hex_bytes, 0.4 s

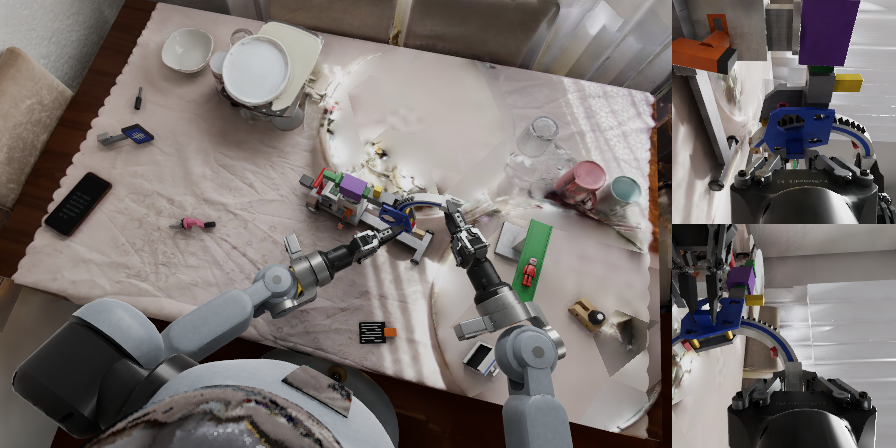R 216 779 321, -35 4 94, 3 -100 6, 20. L 137 893 315, 89 5 45, 2 -100 6, 22. Camera 1011, 0 94 35, 100 0 0

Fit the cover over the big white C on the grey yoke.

800800800800800800D3B8207FE825800800800FFF
